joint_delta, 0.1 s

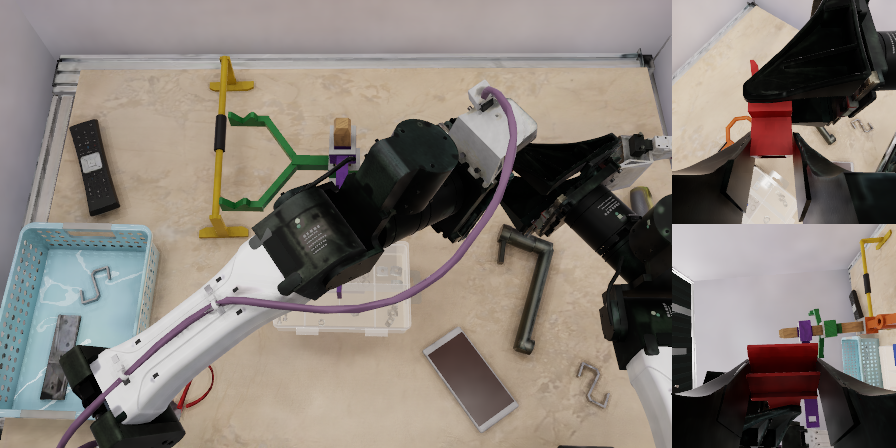R joints -1 61 49 12 -39 93, 335 -177 364, 79 61 -1, -4 3 -100, 60. L joints -56 112 130 -41 -2 -1, 308 -146 369, 53 -74 -40, -81 -58 0, 31. Camera -7 1 983, 40 2 -92, 0 -100 -2

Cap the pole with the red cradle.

R502497498501502507459 L500500500500501500517
